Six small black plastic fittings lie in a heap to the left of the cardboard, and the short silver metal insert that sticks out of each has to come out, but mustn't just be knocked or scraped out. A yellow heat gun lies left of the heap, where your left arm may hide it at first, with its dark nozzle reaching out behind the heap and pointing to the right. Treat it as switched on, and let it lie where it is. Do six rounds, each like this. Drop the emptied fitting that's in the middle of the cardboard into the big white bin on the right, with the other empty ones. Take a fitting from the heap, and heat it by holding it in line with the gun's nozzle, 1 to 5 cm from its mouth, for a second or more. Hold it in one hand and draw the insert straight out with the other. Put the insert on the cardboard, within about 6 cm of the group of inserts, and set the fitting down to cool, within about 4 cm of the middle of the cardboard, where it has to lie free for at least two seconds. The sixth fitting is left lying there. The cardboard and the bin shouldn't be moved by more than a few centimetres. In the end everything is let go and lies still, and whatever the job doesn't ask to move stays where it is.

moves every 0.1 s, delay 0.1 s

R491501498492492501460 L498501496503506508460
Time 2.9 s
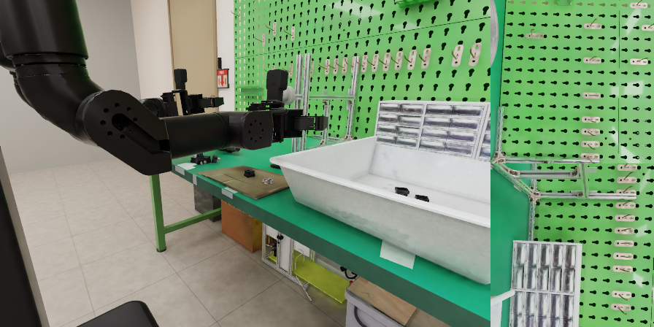C515 R552521442576502565565496424108e449510342 L472508530571489570570498428108e361510439

R482502496485484502460 L497502492506512517460
R475500490478477502460e531492446 L493501489510518525460e454484543
R469502490473473502474e544484445 L493501485512522529476e452475553
R468498488471470500488 L491501485513524531488
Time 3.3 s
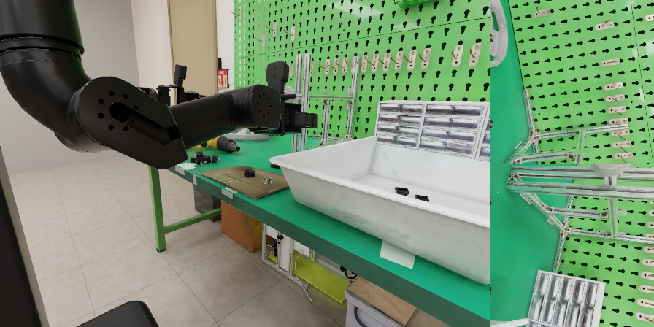C515 R544524440557523579583484446065e456508330 L471510526584505554552520417065e351506449

R468496491472470502495 L492501484513524531495
R471495490472471501500 L492499486513523531500
R472494491473471501500 L493498486513523531500
R472495491472470501500 L493498487513523530500
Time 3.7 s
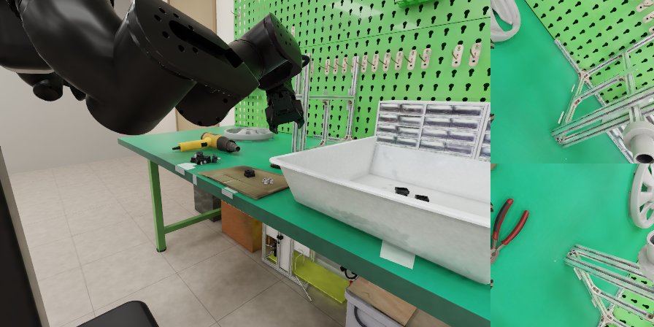C515 R529526435518559579597476495057e477496319 L467512519588539527505548412057e340492470

R474495491472470500500 L493498488513523530500
R476495491472471500500 L493499488513523530500
R477496491473471501500 L494497489513523530500
R482496494478476500500 L493498489513523530500
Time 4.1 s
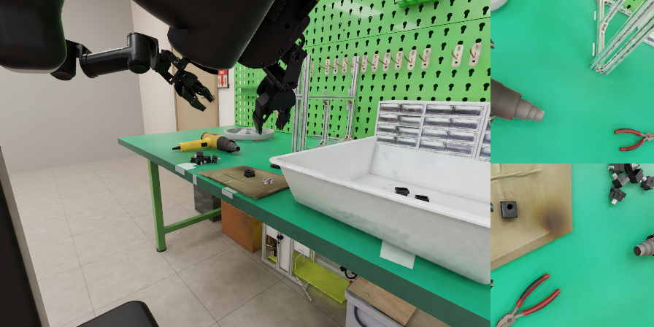C515 R515527430485586549589489545057e496480324 L463514513568573508454552428056e344475487

R488496496483482499500 L494497490513523530500
R493496500491490500500 L495497489513523530500
R500497502498497499500 L496497489512523529500
R502499501 L498498491510519523500
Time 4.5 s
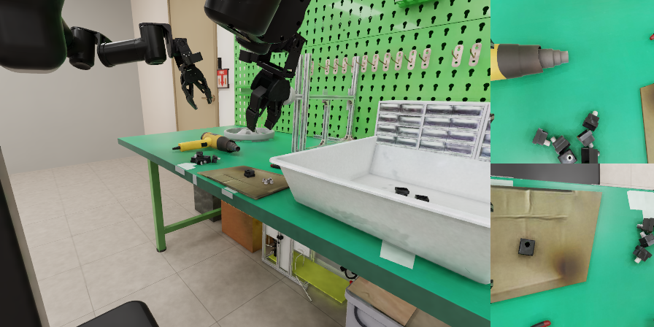C515 R510526428477593527577500564057e502471333 L459515508531595505415531458056e357466494

L499498494508515518500
L500499497504508510500
L502499500501502502500
hold
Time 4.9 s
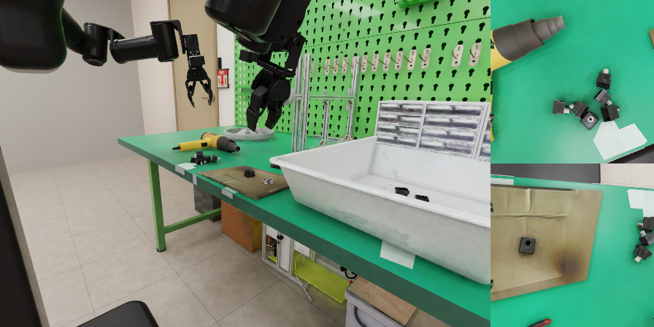C515 R510526428477593527577500564057e503471333 L458514505512599510404514475056e366463496

hold
hold
R498514502501503501485 L498513499499501502484
R496528503503505502485 L497525497498502503485
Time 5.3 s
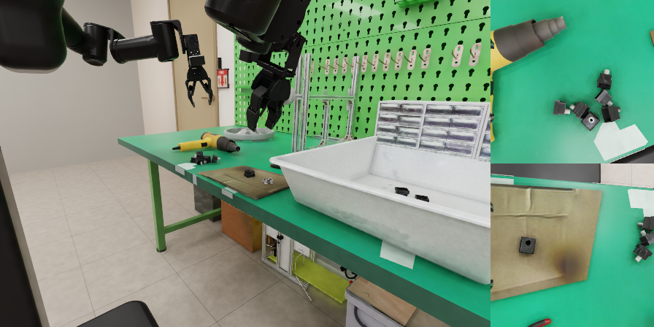C515 R510526429478593528577499563055e502472333 L458514506512599510404514475054e367463496

R491542502504508505489 L494544494497504505489
R490548502504509505500 L492556494496505506500
R490545501503507505500 L490562493495505507500
R490538501503506505500 L490560493495505507500
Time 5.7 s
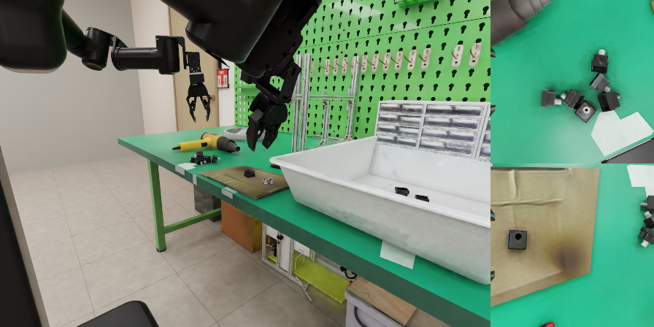C515 R509541431478591536583498555043e497479331 L457531504507600505402508480041e368467494

R495521500502504503500 L492547494496504506500e510509494
R497508499 L494535496497503505500
L498516499
L500505499
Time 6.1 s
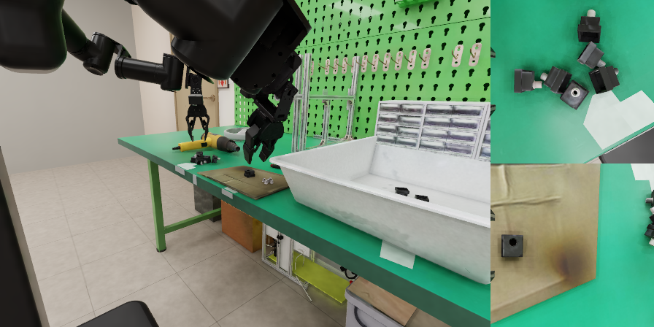C515 R507549431477589539586500552043e494483331 L454548502500600500401500485041e371471492

hold
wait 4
R495505506 L501508496
R492510513 L502516491500499500500
R491513513 L500521491
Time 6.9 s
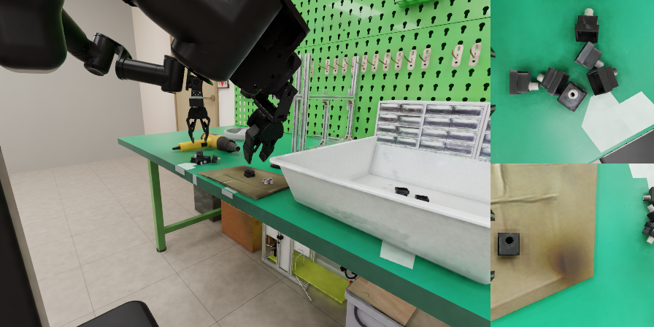C515 R506549432477589539586500551043e494484332 L455550502500600500401500485041e372472491

R493514510 L499520494
R495514507 L499518498
R495515506 L499517498
R495515505 L498517499
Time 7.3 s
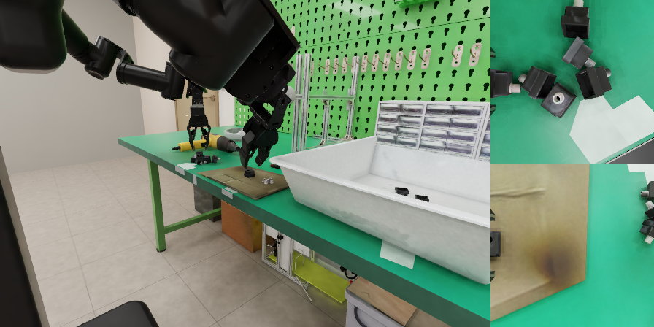C515 R504554437477589539586500551043e492486336 L455557500500600500401500485041e374475489

R495515505 L498517500
R497509502 L498510500
R498504500 L498504499
R500501499499499500460 L499501500500499500460
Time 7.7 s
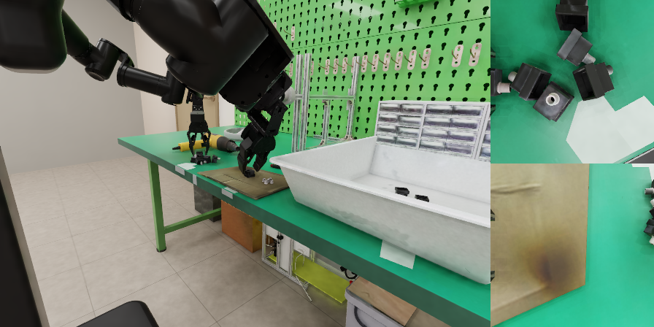C515 R502558438476589539586500551043e490488338 L455562500500600500401500485041e375476488

R500501499499499500460 L499500500500499500460
R501500500500500499469 L500500500500500500471
R501499500500500499479 L500500500500500500475
R500500500500500500479 L499500500500500500475
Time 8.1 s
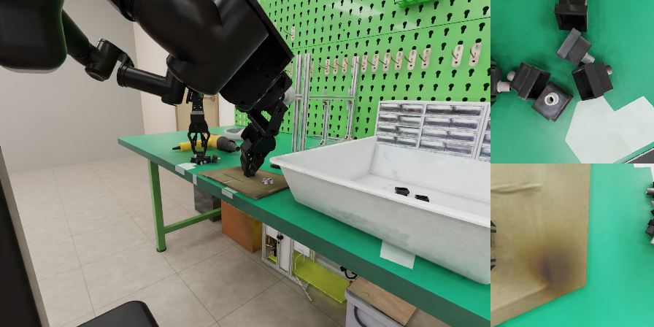C515 R502559438476589539586500552022e491488338 L455562499500600500401500484026e375476488

R500500499500500500479 L500500500500500500475
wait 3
R500486500 L500487500
R500472500 L500475500
R512458494498498498490 L514469499503496495490
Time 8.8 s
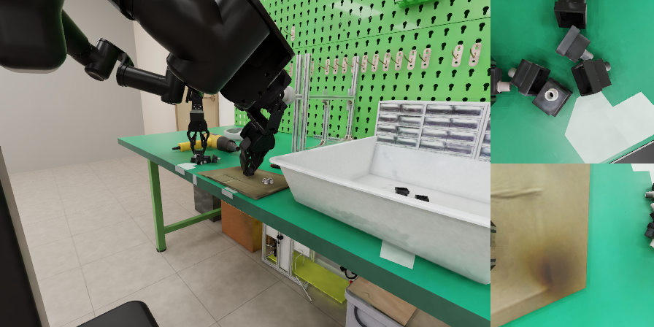C515 R502556437476589538586501552022e492486338 L454560499499600500401499485026e374476488

R523453487496496496490 L525471496505492491490
R538453478493495492490 L544483488507487486490
R544454472490493491490 L558495484508483481490
R550458468490494491490 L563502477508483480490
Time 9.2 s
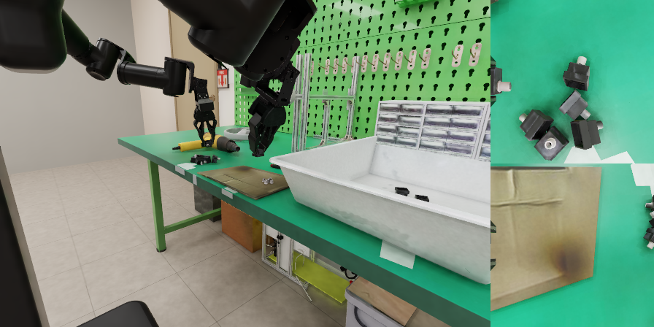C515 R511540430479593529582501557022e499477335 L467550499514598511406516469026e377477487

R553462467492494492490 L562503479509482481490
R556473461494496494490 L553508492506485485490
R557480458496498495490 L542514506504489489490
R557490455498500497490 L526515521502492493490
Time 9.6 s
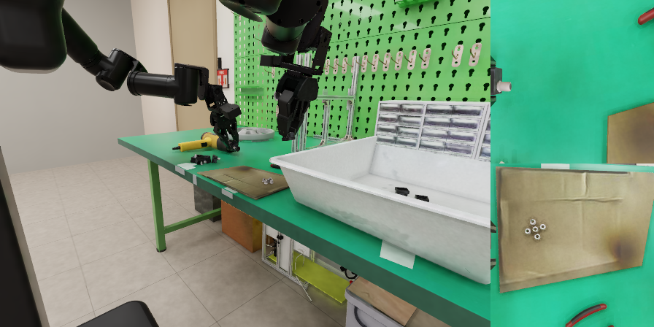C515 R530527416485597517577500564022e505465330 L491552495534590527423543454026e391485476

R556496455 L517514520500495497490
R555499455 L507508514
R554500456 L504501504
R543499466 L503498499
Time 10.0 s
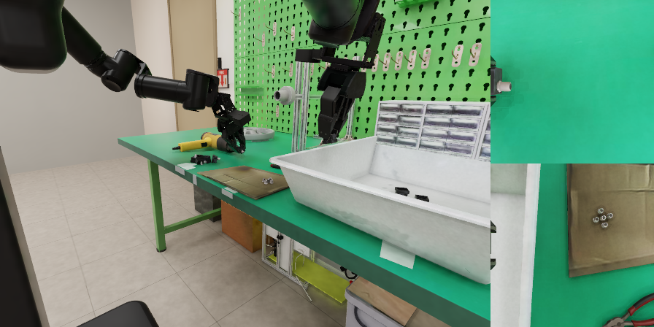C515 R552526399487598516576500565022e506461323 L496557502535588531428546449026e397486471

R532498474 L502498499
R515497489 L502499500
R506498498 L501499500
R501498502
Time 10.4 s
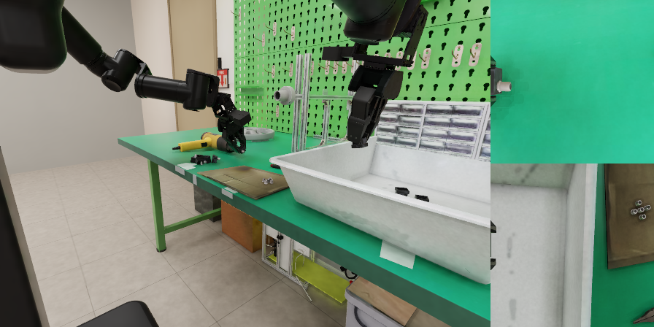C515 R562526390487598516577500564022e506459323 L497557501535588530428547449026e397486471

R501498502
R500498501
R500498501
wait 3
R500499500500500500521
R500498500499500500521
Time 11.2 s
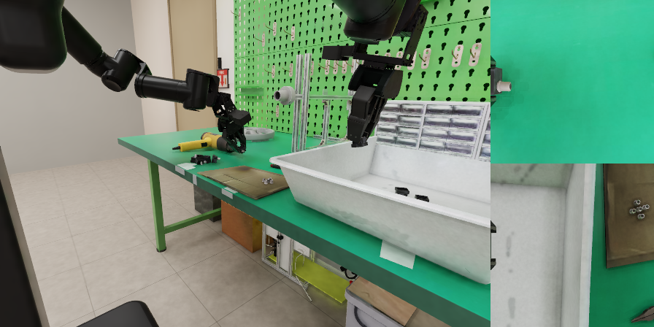C515 R562526390487598516577500564023e506459323 L497557501536588530428547449026e397486471

R490498508502500501518
R480499516505500502506
R464500525508499504482
R454500531510499505481
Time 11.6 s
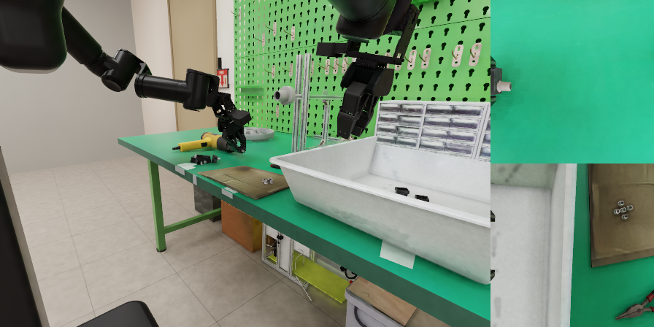C515 R557524395485597521577498563039e506460321 L497557501536588530428547449026e397486471

R448500535511499505486
R448502535511499506500
R448505535512498506500
R448508536512498506500
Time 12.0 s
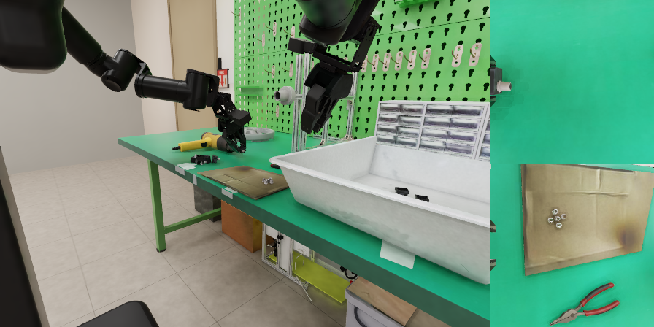C515 R538523410478591536577493563023e503464317 L497557501536588530428547449026e397486471

R447513537512498507500 L504497487496501498490
R448516538512498507500 L508494474492503497490
R450520538513498507500 L506491455482505494490e487503506
R450523539513497508500 L502490443474507492490
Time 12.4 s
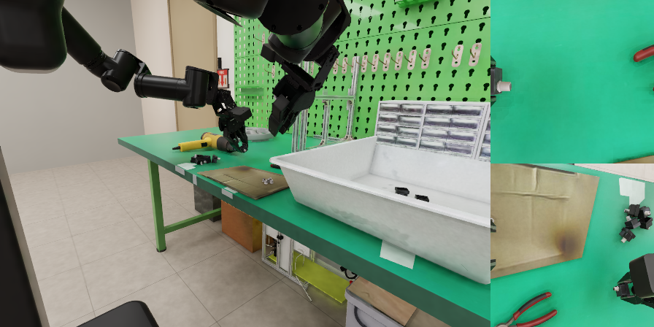C515 R519527425471580552577487563023e499472318 L499555494540589521428544447026e395487471

R452525536512497508500 L494488441470508489490
R454525535512498507500 L487491439466508488490
R464521527510499506500 L482493442465508488490
R473517519507499505500 L483494443466508489490
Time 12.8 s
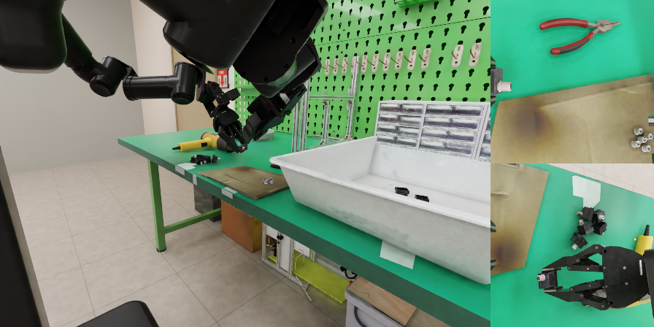C515 R501535440462567564576482563023e494482322 L498549468554580475427530439026e384491473

R487511509503500503500 L486497457474506492490
R494506502 L489501470482504495490
R498503499 L494501485491502498490
R498502500 L497503494497500500490
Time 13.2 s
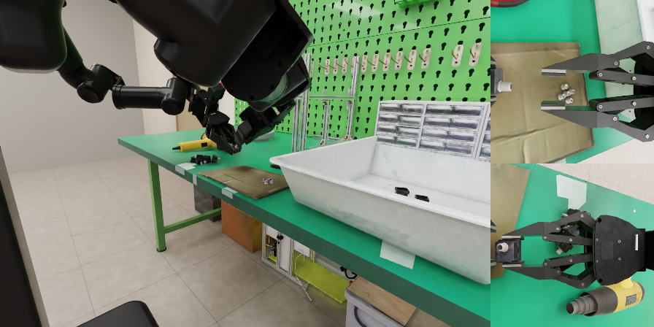C515 R497538443460562567576482562023e492485324 L494547452559561447424519437026e376496470

R499502500 L499501498
R499502500 L499501498
R499502500
R499501500
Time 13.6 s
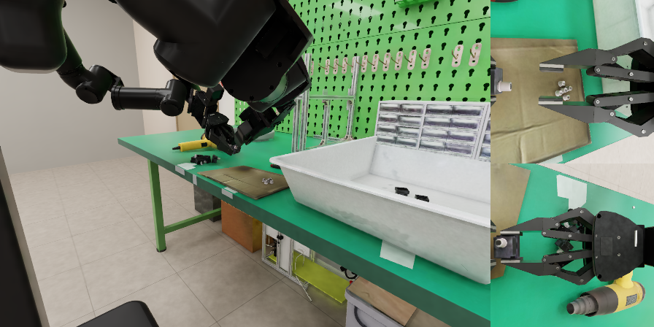C515 R496538443460562567576482562023e491486325 L493547452559560446425518437026e376496469

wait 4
R495504505498499499495
R491508510496498498495
R491507511497498499500
R495505510
R498505507
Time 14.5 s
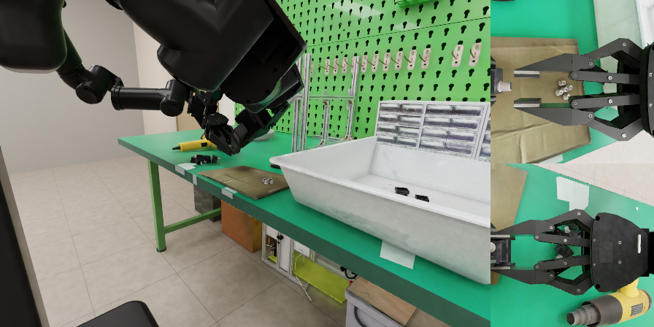C515 R493541446459565564575484564019e491487328 L493547452559560446425518437026e376497469

R497505507
R499503504
hold
R502499501500500499482
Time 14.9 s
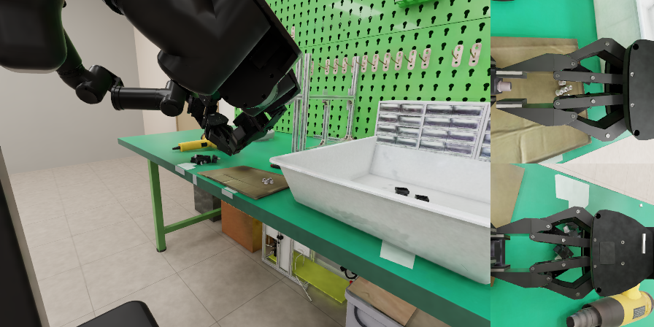C515 R492543448459565564575484564019e490488331 L493547452559560446425518437026e376497469

R502499501500500499482
R501499501500500500490
R500499501500500500493
R502497498500500500493
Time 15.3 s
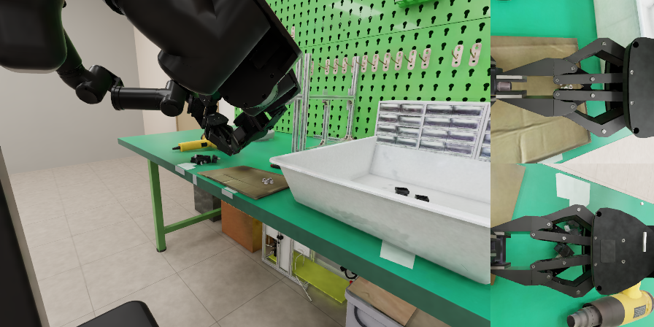C515 R492543448460566564575484564008e491488330 L493547451559560446425517437026e376497469

R504494495500500500493
R505492493
R505492493
R503495496
R502498498
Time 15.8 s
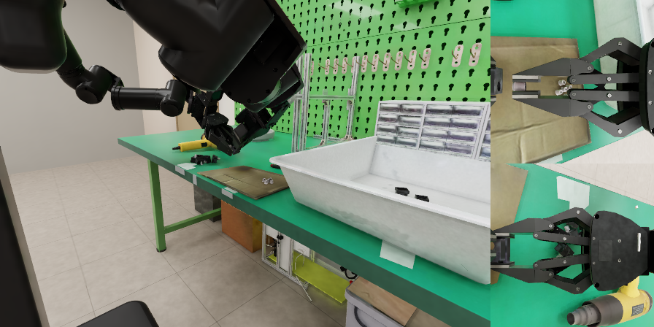C515 R494541446459566564575484564008e491486329 L493547451559560446425518437026e376497469

hold
hold
R508494489494501497494
R515487478489501494493
R529497467481502488493
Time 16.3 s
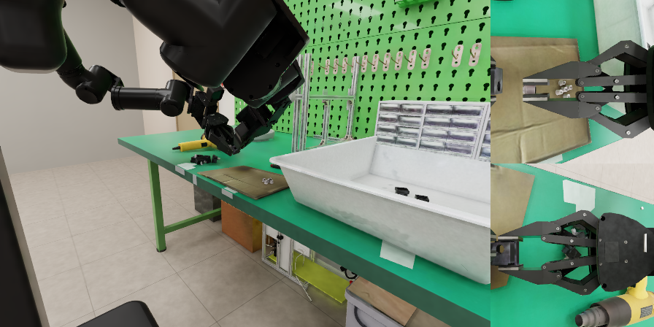C515 R495540443461570560575487565008e493485328 L493547451559560446425518437026e376497469

R539515459473503484493
R542523456469503482493 L506505491503500503490
R543523456469503482493 L513510482507499505490
R535522465475502485494 L519510470508499506490
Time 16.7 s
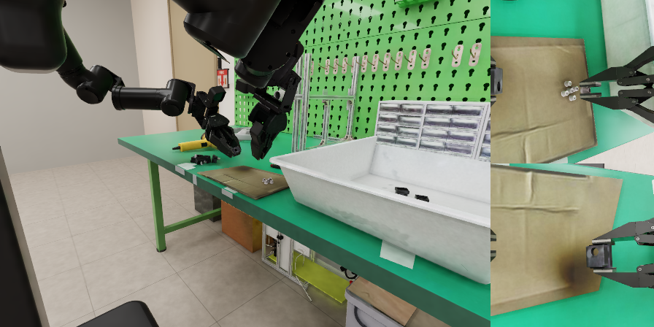C515 R511546425482594528576495565008e499477330 L494549451558564449425517436026e378497468

R528520474480502488494 L519512468508499507490
R516520485488501493494 L514511475505500504490
R508520494494500497494 L509512484503501502490
R503521497 L504515494
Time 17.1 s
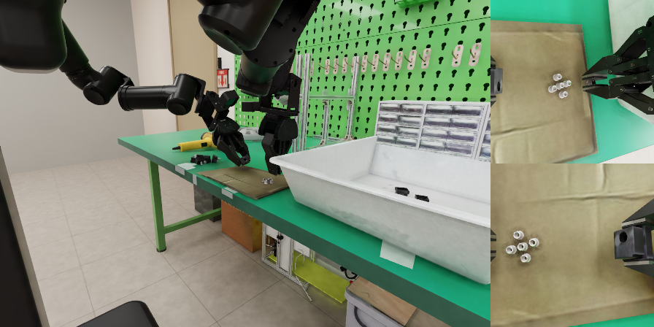C515 R521555416496600505577500564008e500475337 L501554441554572456425518437026e386497463

R500521499 L504514494
R499514499 L502509496
R498506498 L500504497e502497503
R499502499500500500514 L500500498500500500515e501497505
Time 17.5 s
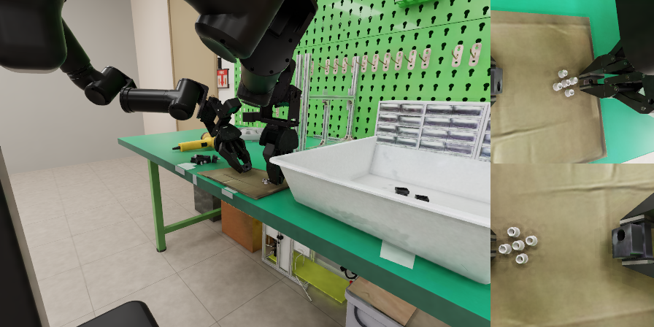C515 R521560416497600504577500564008e499476339 L502559440553573457425517437026e388497462

R499502500500500500510 L500500500500500500515
R500502499500500500507 L501500499500500500513
hold
hold
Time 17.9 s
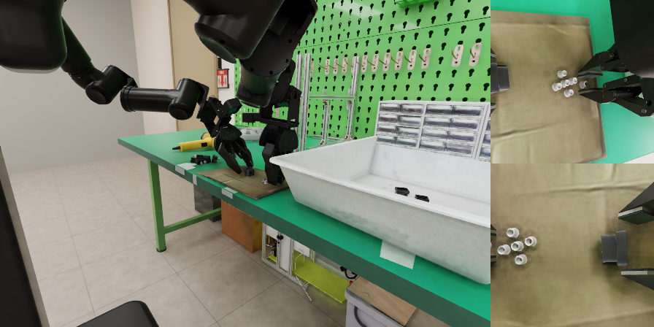C515 R521561416497600504577500564016e499477338 L502559440553573457425518437039e388497463

hold
hold
R501496500 L493490506
R500493500 L486481513
R500482501 L477478528497489505500
